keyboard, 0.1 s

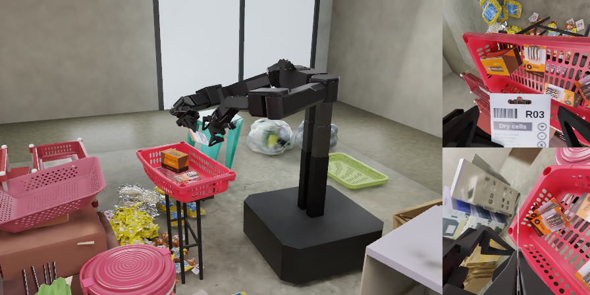R -127 554 1739, 38 54 -75, -68 71 16, 2. L -64 585 1749, -49 79 38, 33 57 -76, 93. Camera 797, 0 34 94, 100 0 0

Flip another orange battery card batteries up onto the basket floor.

R> a4 f4 s2 i2 q1 j4 x2 L> d7 f1 s10
